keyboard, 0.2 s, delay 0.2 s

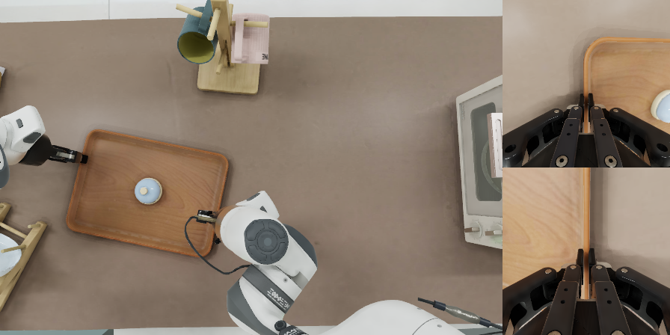R -90 858 -48, -33 94 7, 92 34 -19, 8. L -435 858 97, 34 94 -7, 92 -34 -19, 8. Camera 881, -1 100 9, 100 1 0

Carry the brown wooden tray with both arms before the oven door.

R> r19 x8 L> r19 x8
